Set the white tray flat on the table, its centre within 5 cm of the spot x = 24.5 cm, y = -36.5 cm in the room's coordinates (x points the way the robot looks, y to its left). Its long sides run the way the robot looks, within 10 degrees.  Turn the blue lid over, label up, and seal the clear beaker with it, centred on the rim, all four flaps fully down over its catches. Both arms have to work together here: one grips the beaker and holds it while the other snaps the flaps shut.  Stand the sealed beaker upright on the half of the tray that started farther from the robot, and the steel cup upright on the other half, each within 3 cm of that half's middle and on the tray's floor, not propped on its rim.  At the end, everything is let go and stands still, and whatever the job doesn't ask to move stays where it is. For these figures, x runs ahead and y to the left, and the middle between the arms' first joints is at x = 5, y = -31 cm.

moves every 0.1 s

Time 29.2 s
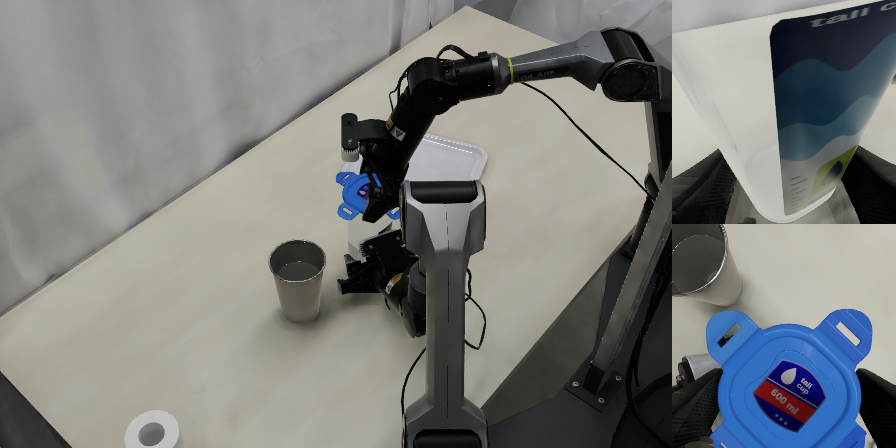C546 R513708455465594498502503600088 L514737459467542584593498537068

R502503500
R502503500
R502503500
R502503500
R502503500
R502502500
R502502500
R501502500
R501502500
R501502500
R501502500
R501502500
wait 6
R501501500500500499514
R501501500500500499513
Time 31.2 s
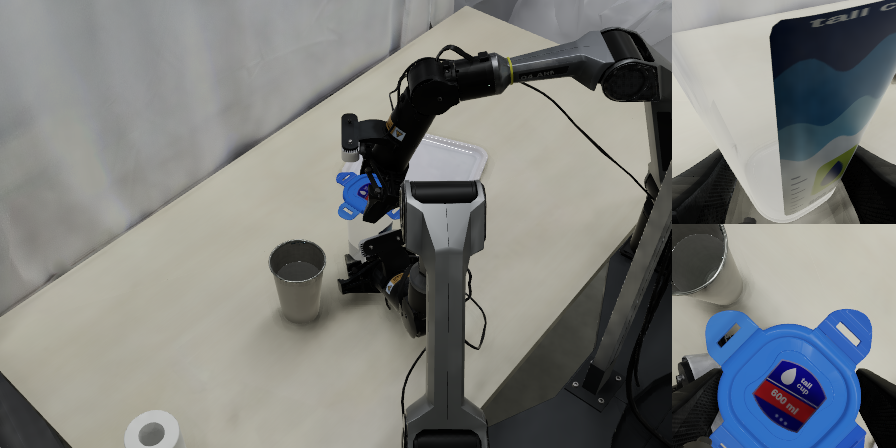C546 R514708455467594498503503600093 L515737459467542585593498537068

R501501500500500499510
R498496500 L498500499
R497493500 L497500499
R497492500 L497500500
R499489500 L498500499
R501486500 L498500499
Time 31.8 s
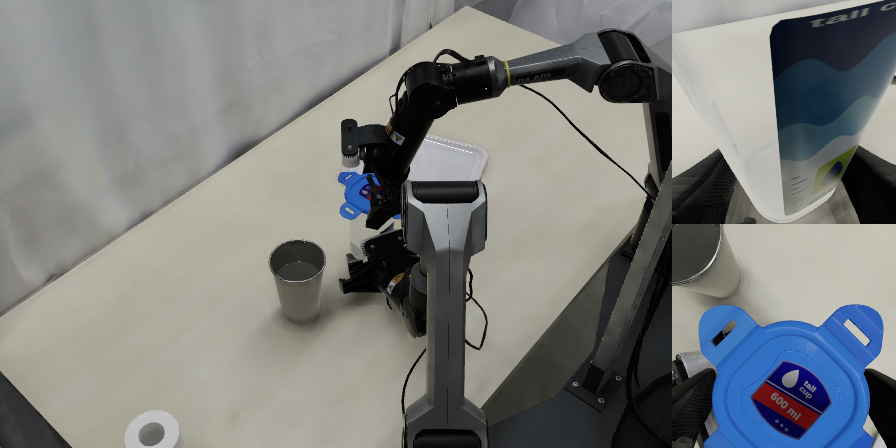C546 R514710455469595498503503600098 L515737459467542585593498537068

R505481500500499502500 L498500500
R508477500501497502500
R507478501503492501500
R506482502505487501500
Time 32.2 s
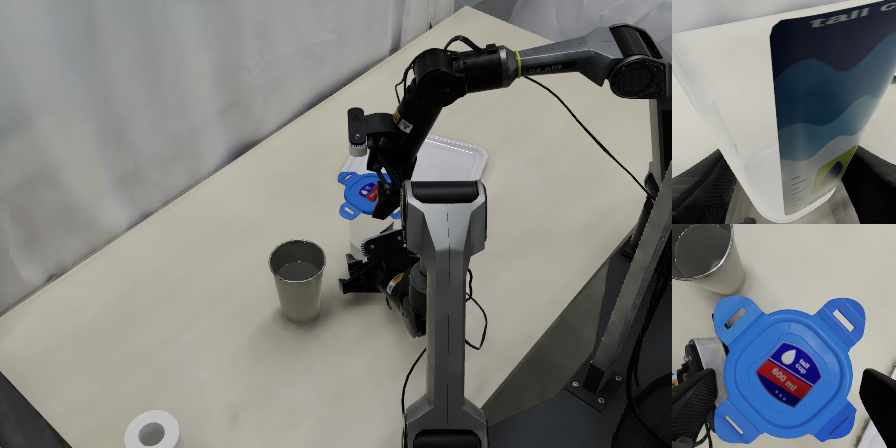C546 R517704456468595498498501600098 L515737459467542585593498537068

R503487502507483500500
R501490503508480500500
R500491503509478500500
R500492503509478500500
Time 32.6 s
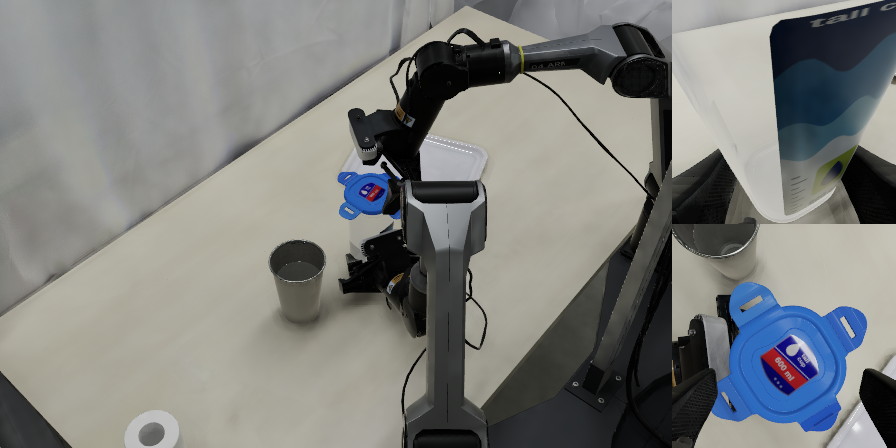C546 R518702456469595499476494597098 L515737459467542585593498537068

R500493503509478500500
R500493503509478500500
R500493504509478500500
R500493505509478500500
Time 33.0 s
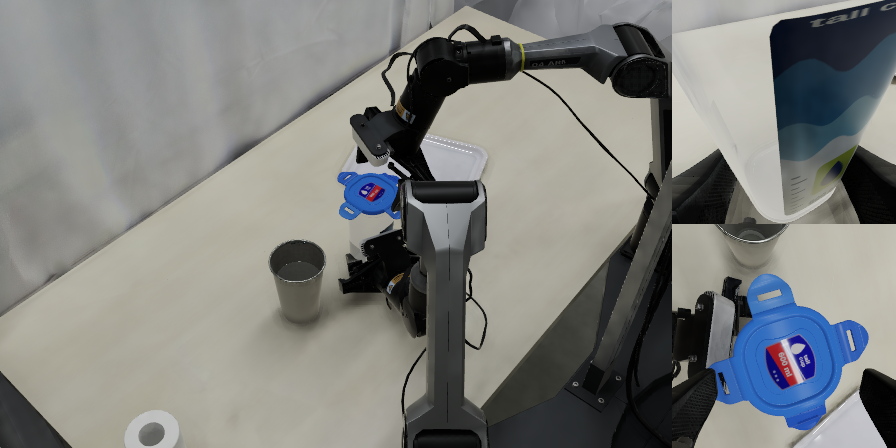C546 R518701456470596499453486587098 L515737459467542585593498537068

R499494505509478500500
R499494505509478500500
R499495505506485500500
R499497504504492500500
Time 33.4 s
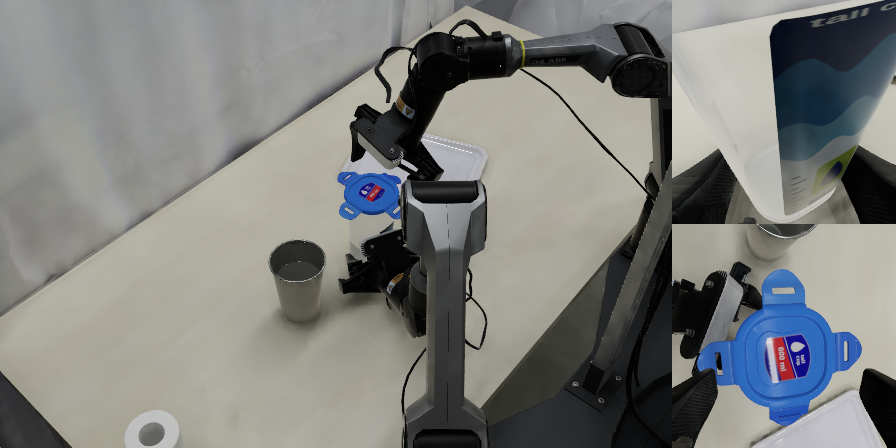C546 R519699457471596500435480574098 L515737459467542585593498537068

R499498503502498500500
R499499503
R499499503
R499499503
R499499502
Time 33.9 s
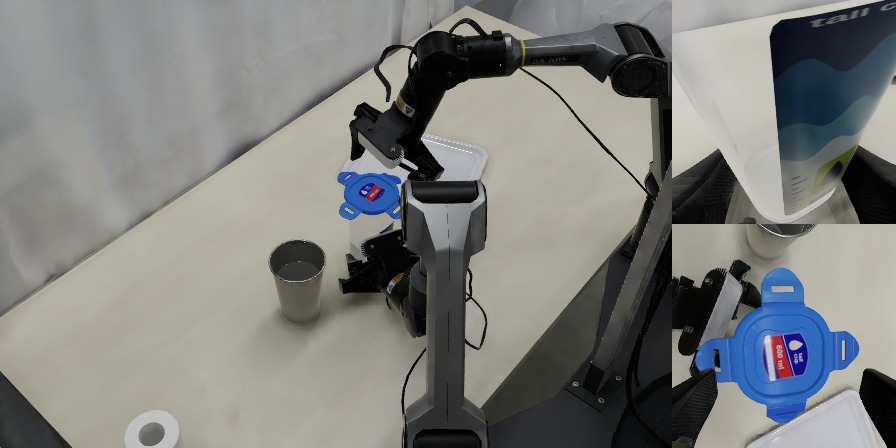C546 R519699458471596500435480573098 L515737459467542585593498537068

hold
hold
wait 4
R500502500499500500500
R499504500498499499500
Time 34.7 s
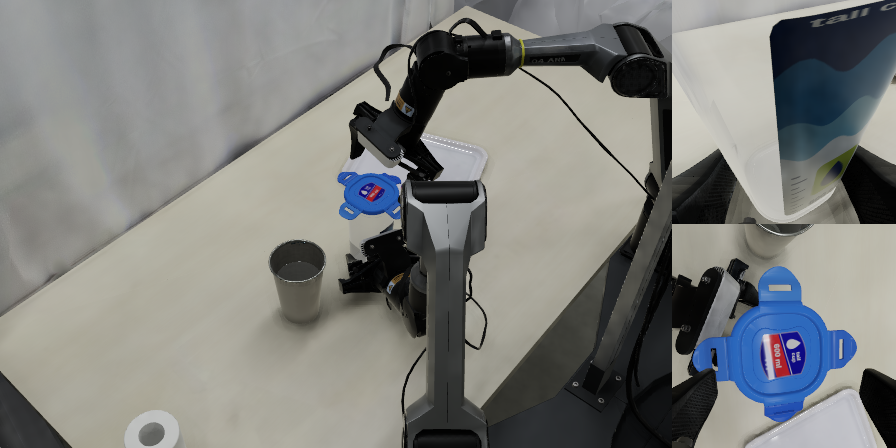C546 R518699458471596501435479573098 L515737459467542585593498537068

R499510500495499497500
R498514499492499496500
R499517498491499495500
R499517497491499495500
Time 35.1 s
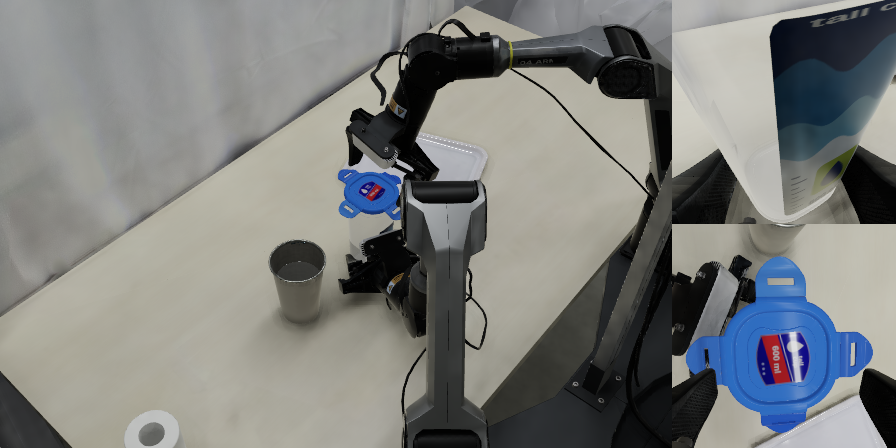C546 R518703459475597495434487574098 L515737459467542585593498537068

R499512496493499497500
R500513497495499498500
R500515498497499498500
R501517498498499498500
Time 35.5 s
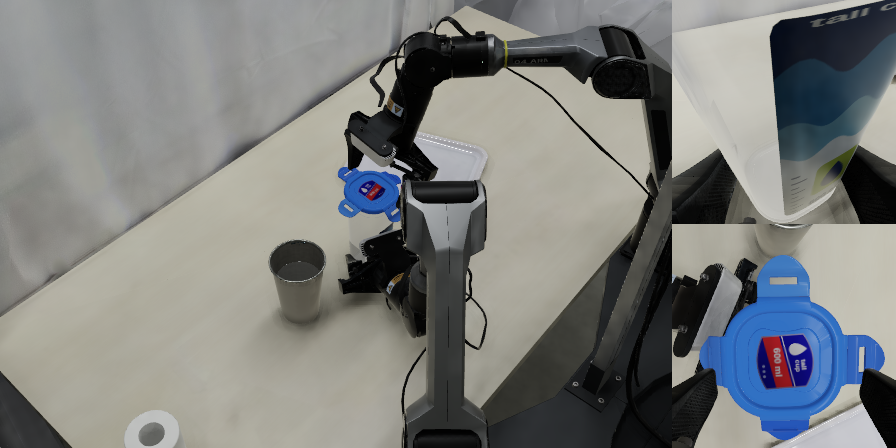C546 R518704459476597490434491574098 L515737459467542585593498537068

R502518500
R503518502
R503513502
R503510501
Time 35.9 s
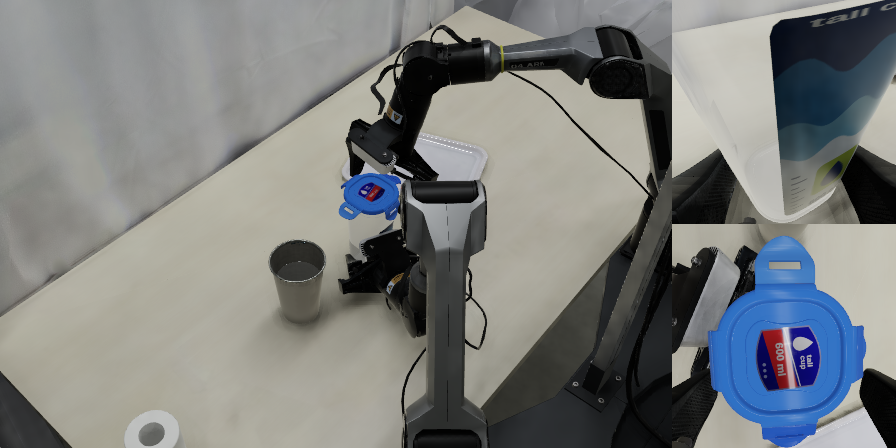C546 R519709460478597490433493574098 L515737459467542585593498537068

R503508501
R502505499
R501502498
R500500497498500501466
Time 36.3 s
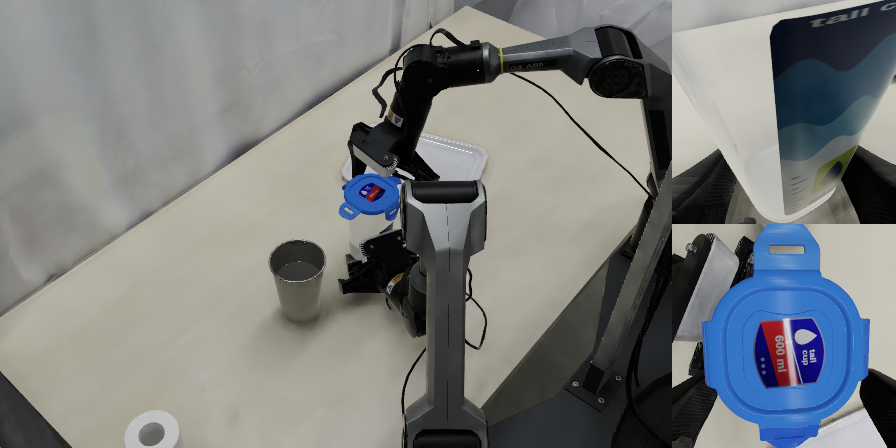C546 R520711461479597490433493574093 L515737459467542585593498537068

R500499497498500502466
R500499497498500502479
R499499497499500502485
R499499498499500501485
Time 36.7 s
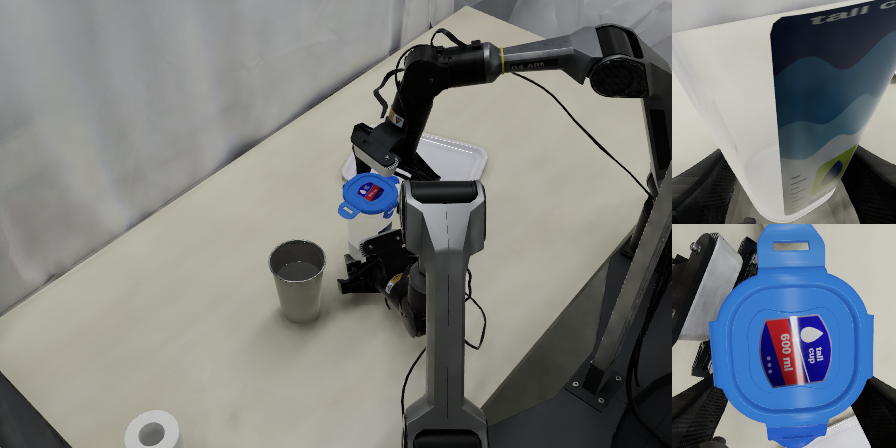C546 R520711461479597489433494574081 L515737459467542585593498538068

R499499499500500501485
hold
hold
hold
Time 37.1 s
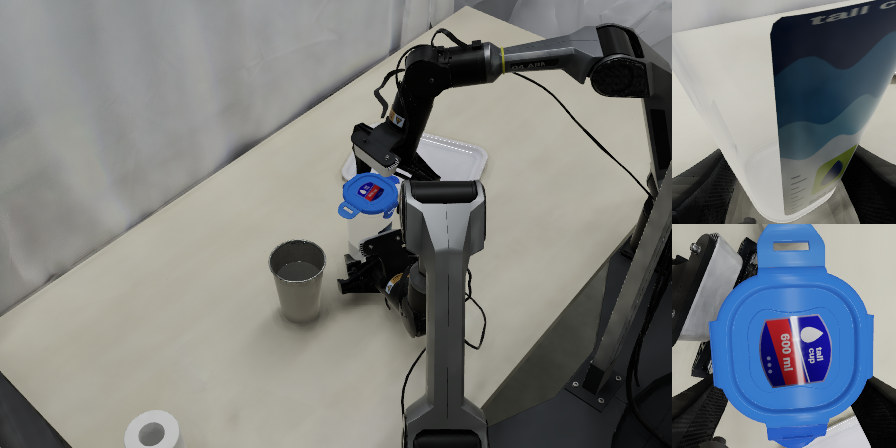C546 R520711461479597489433494574081 L515737459467542585593498537068

hold
R499499500500500500519
R499499500500500500519
R499499500500500500513
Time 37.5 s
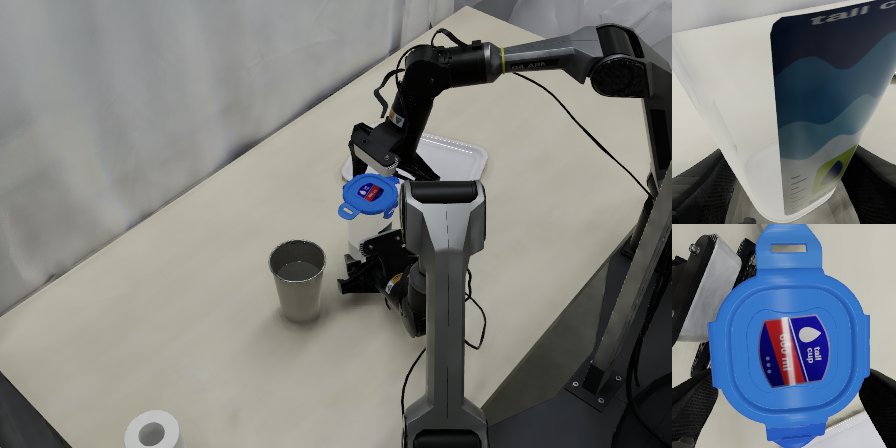C546 R520711461478597489434494574098 L515737459467542585593498537068

hold
hold
hold
R500497499
R499495498
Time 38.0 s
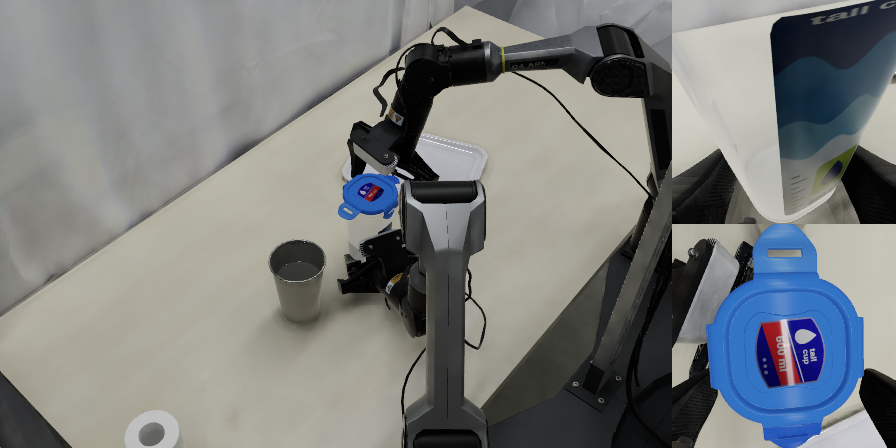C546 R519710461477597489434493574098 L515737459467542585593498537068

R499496496499500500500
R500498495498500500500
R502503496
R503506498
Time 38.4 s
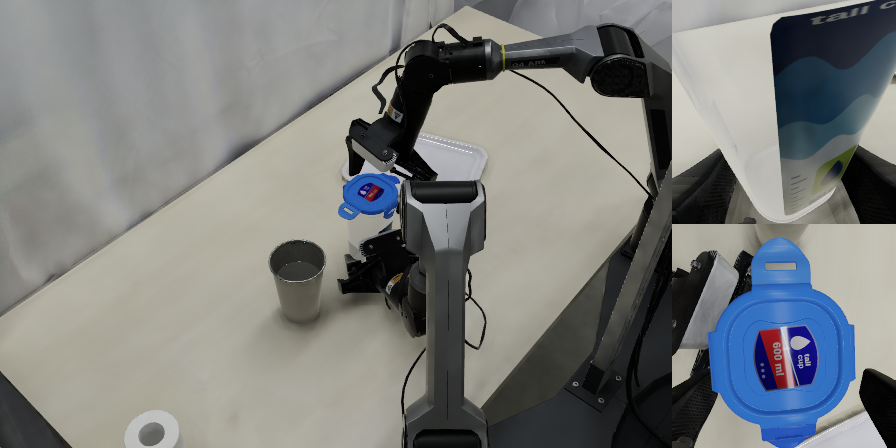C546 R518708460476596488434493575098 L515737459467542585593498537068

R503506499
R503505500
R503504500500500499466
R503504500500500499466
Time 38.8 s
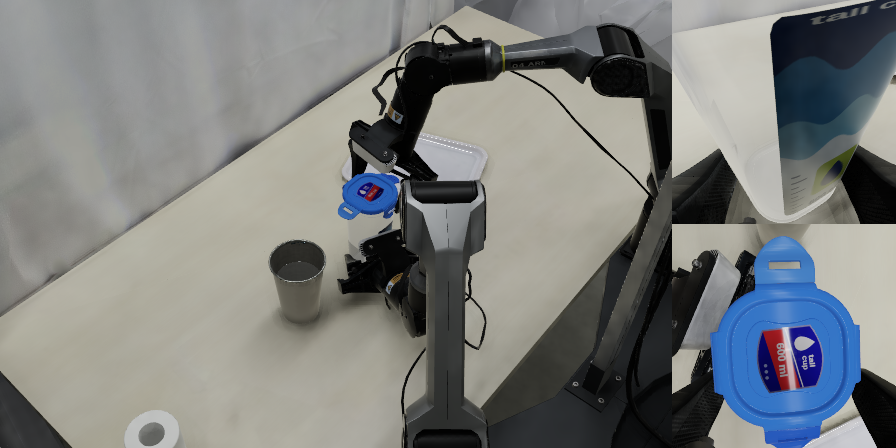C546 R519709460476596488434493575087 L515737459467542585593498537068

R502504500500500499479
R502504500500500499479
R502503500500500499479
R502503500
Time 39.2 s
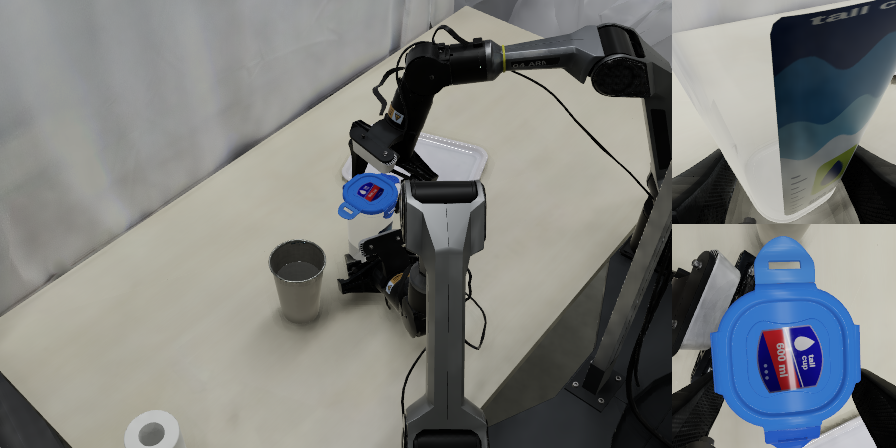C546 R519709460476596488434493575087 L515737459467542585593498537068

R502503499
R502503500
R502503500
R501503500
R501502500
R501502500
R501502500
R501502500
R501502500
R501502500
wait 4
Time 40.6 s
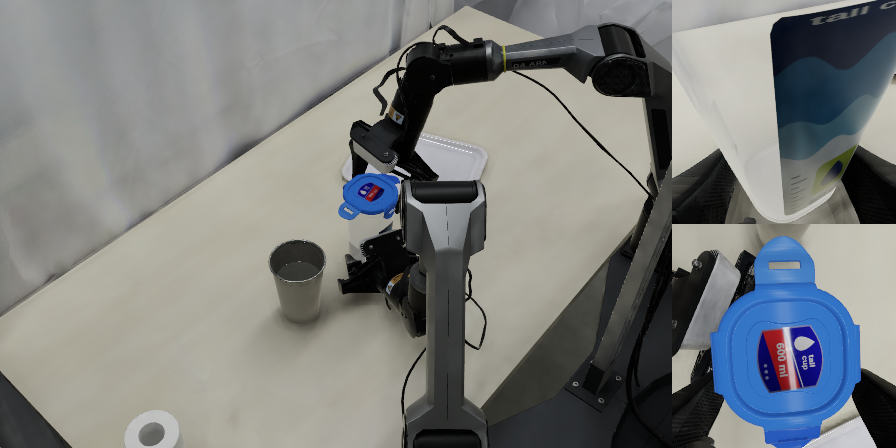C546 R519709460476596488434493575087 L515737459467542585593498537068

R501501500500499499514
R501501500500500499513
R500501500500500500510
R499496500
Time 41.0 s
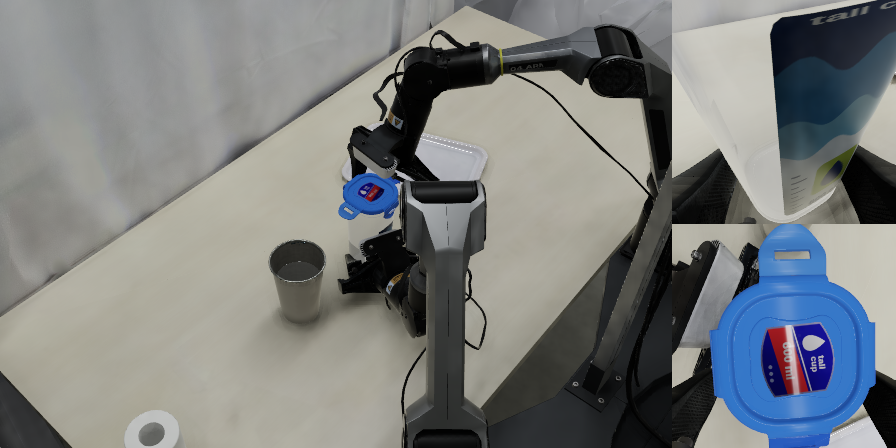C546 R520711460478597487433495574098 L515737459467542585593498537068

R497493500
R497493500
R498488500
R498483501502500503500
R497474500506500505500
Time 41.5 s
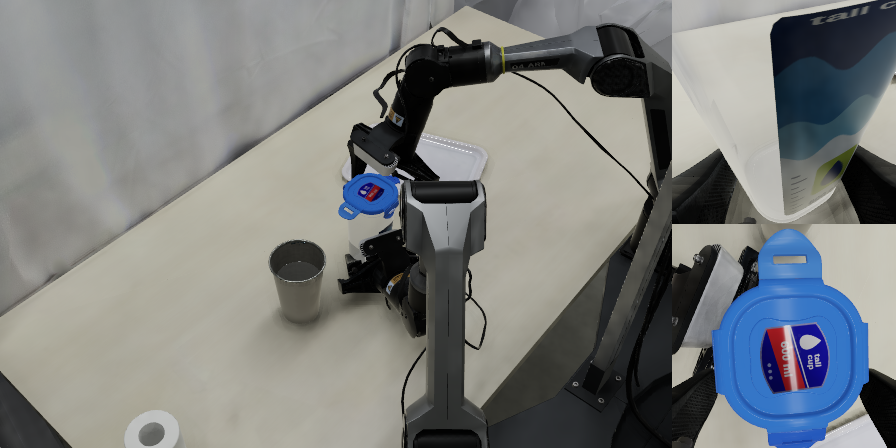C546 R519709460477597488433493574098 L515737459467542585593498537068

R497466500510501508500
R496470495509501507500
R496478491506501505500
R495486491504501503500
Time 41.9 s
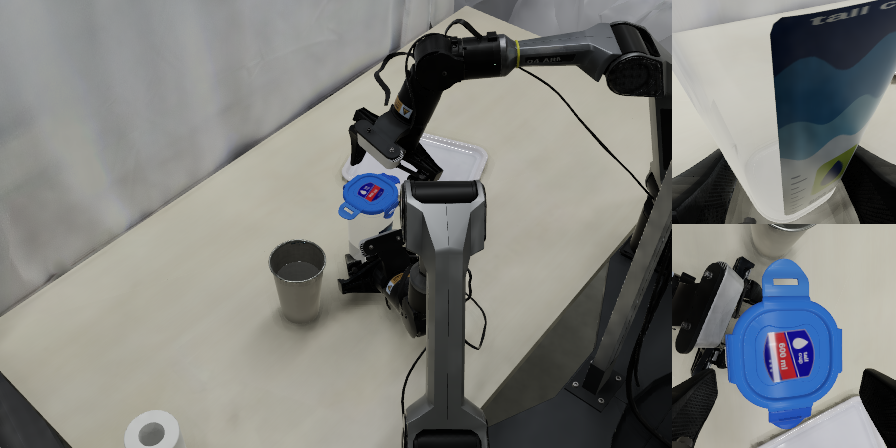C546 R519702458472596496434484573098 L515737459467542585593498537068

R496491492503501502500
R497491493502501502500
R497492492502501502500
R496491492502501503500
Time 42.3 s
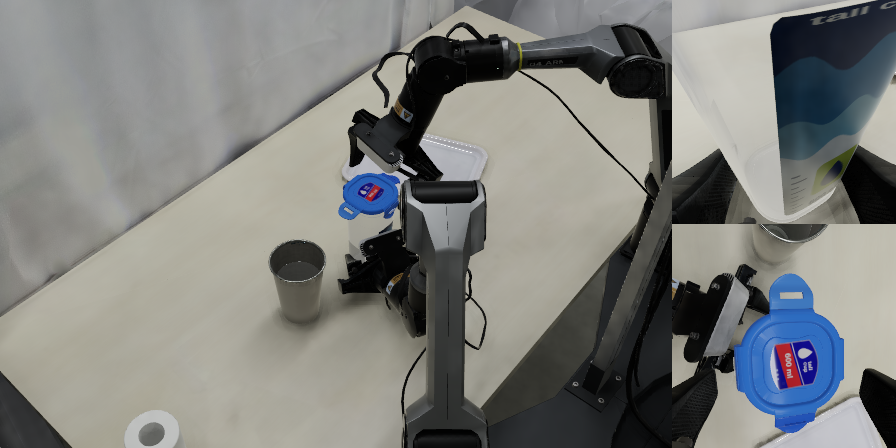C546 R518701456471596498434482573098 L515737459467542585593498537068

R496491493502501503500
R497492496494522502500
R497492498485543502500
R497493500479558502500
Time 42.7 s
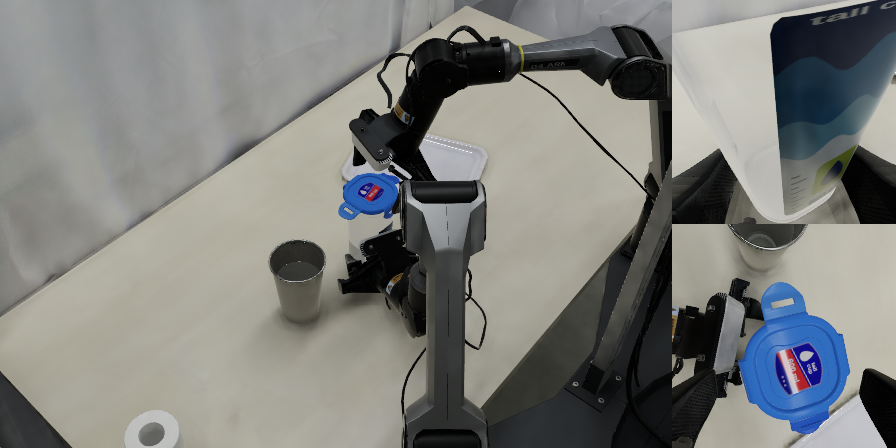C546 R518700454470595499457488589098 L515737459467542585593498537068

R498494500477563501500
R498494500477565501500
R498494499476565501500
R497495499476565501500
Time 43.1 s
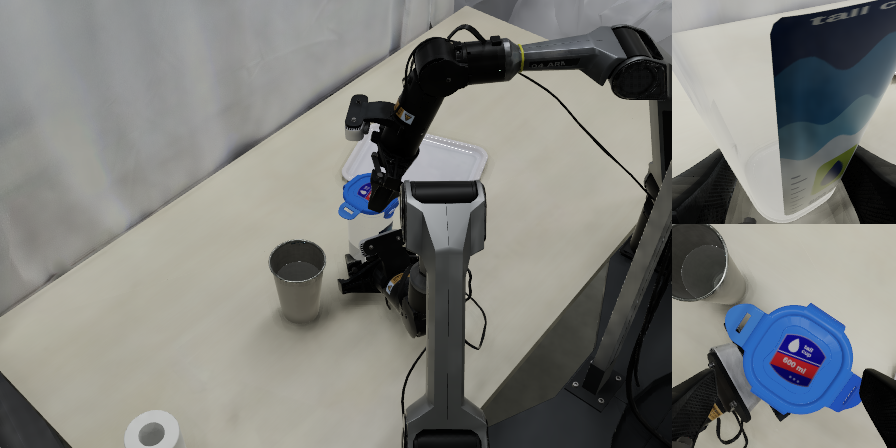C546 R517699453469595497529512595098 L515737459467542585593498537068

R497496499477565501500
R498496499484544501500
R498497499492523501500
R498497499498506501500
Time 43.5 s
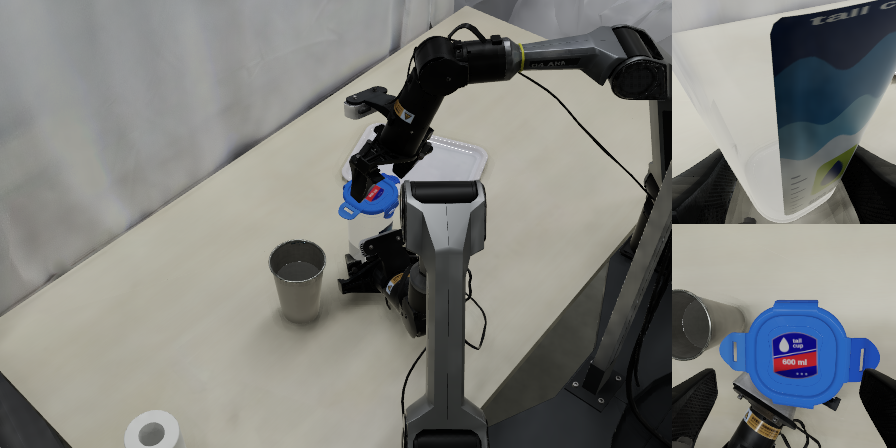C546 R516698453467595497568525568098 L515737459467542585593498537068

R498498499
R498498499
R498497499
R498498499
R498498499
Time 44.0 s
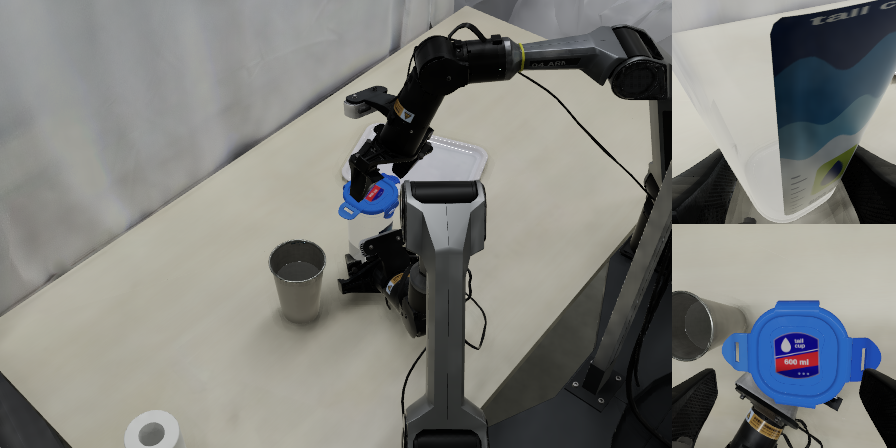C546 R516698453467594497568526568098 L515737459467542585593498537068

hold
hold
hold
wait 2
R500503500501500499500
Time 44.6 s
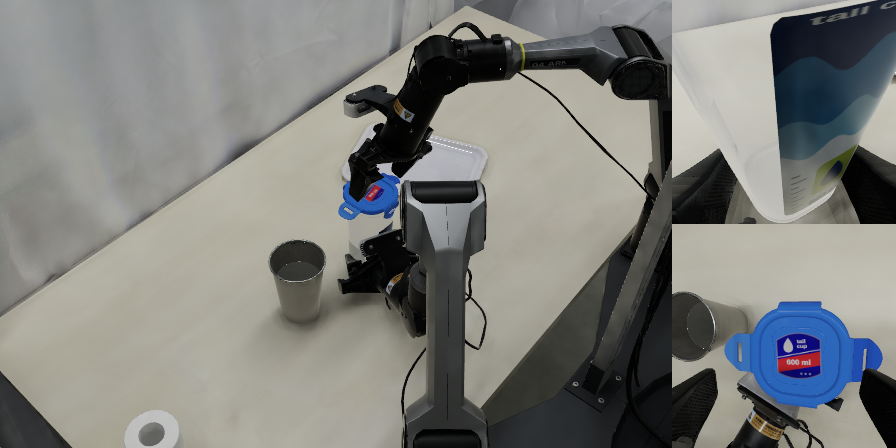C546 R515698453467594497568526568098 L515737459467542585593498537068

R500505500503500498500
R500510500505500496500
R501514501507501495500
R502518501508501494500
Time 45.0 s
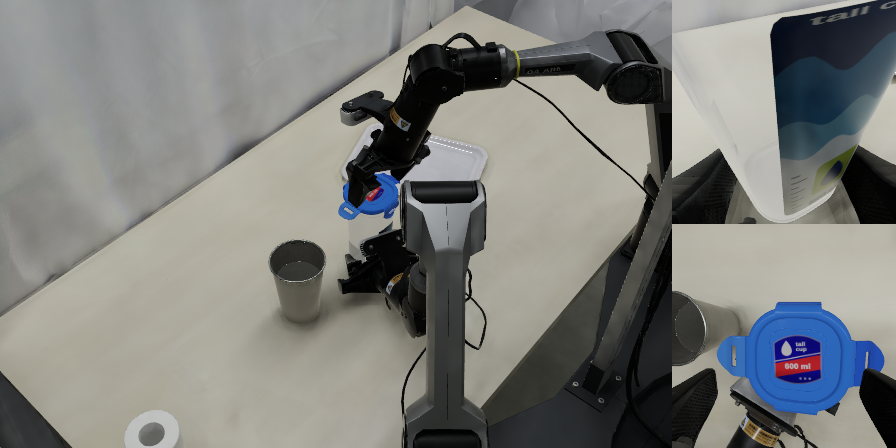C546 R515701453470595503569520570098 L515737459467542585593498537068

R502519502508501494500
R501513501506500496500
R501512501504500497500
R502511500502500498500
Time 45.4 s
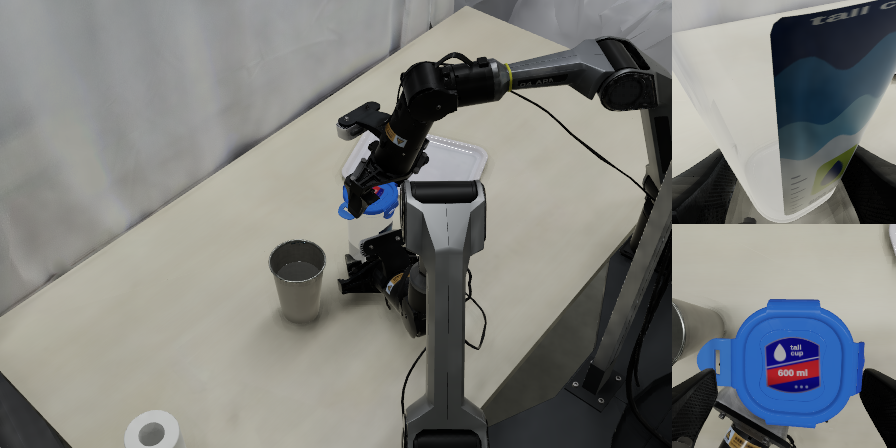C546 R515705453474596509570512571098 L515737459467542585593498537068

R502511500502501498500
R504512498
R504513497
R505513496
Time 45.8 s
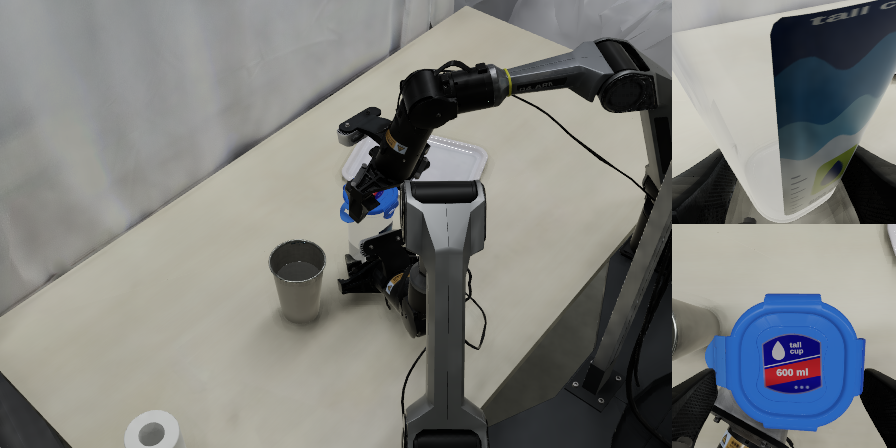C546 R516707453475596511570511570098 L515737459467542585593498537068

R505511497
R505508497
R504505499
R502502500
